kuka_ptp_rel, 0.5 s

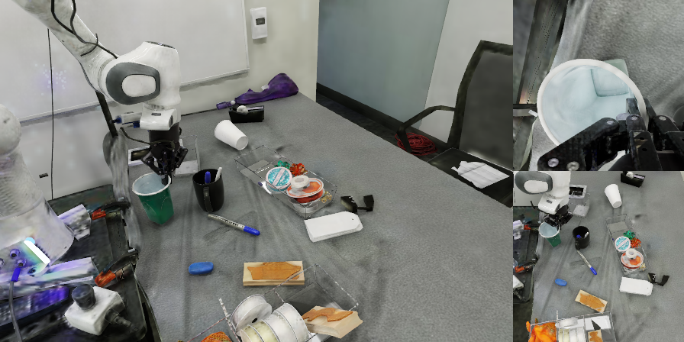R joints 33 -5 -28 -160 -9 142 82, 325 28 116, -19 -6 -98, 92 34 -20, 7. Camera 246 -734 615, 34 75 -56, 89 -46 -7

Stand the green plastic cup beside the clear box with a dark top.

PTP_REL {A1 1.69, A2 2.14, A3 -0.53, A4 13.72, A5 15.80, A6 -11.14, A7 -2.35}
GRIP(0.0)
